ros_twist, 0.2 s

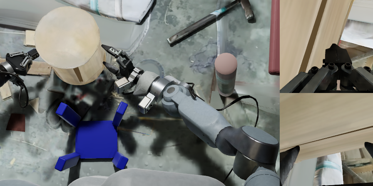R 472 191 116, 48 86 -15, 30 0 95, 99. L 468 388 121, 68 -62 -39, 55 78 -29, 0. Camera 106 31 1441, 18 2 -98, 10 -99 0

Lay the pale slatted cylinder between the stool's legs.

right_twist: {linear: {x: -0.005, y: 0.019, z: 0.005}, angular: {x: 0.00, y: 0.00, z: 0.00}}
right_gripper: {position: 0.100}
left_twist: {linear: {x: -0.007, y: -0.025, z: -0.001}, angular: {x: 0.00, y: 0.00, z: 0.00}}
left_gripper: {position: 0.000}
